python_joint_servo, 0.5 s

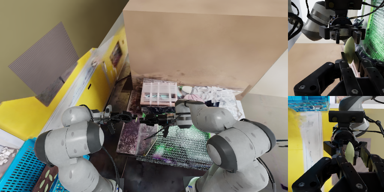R joints 51 1 -33 -149 105 99 -60, 375 70 281, 0 100 0, 0 0 100, 35. L joints -40 5 52 -146 -82 80 62, 405 108 280, 0 -100 -1, 0 1 -100, 19. Camera -77 33 1129, 62 1 -79, -2 -100 -3
right.servo_j([0.886, 0.014, -0.570, -2.609, 1.840, 1.720, -1.048])
right.gripper.move(0.035)
left.servo_j([-0.707, 0.096, 0.905, -2.546, -1.430, 1.404, 1.074])
left.gripper.move(0.019)

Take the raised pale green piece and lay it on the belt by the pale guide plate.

right.servo_j([0.906, 0.033, -0.543, -2.587, 1.885, 1.740, -1.045])
left.gripper.move(0.000)
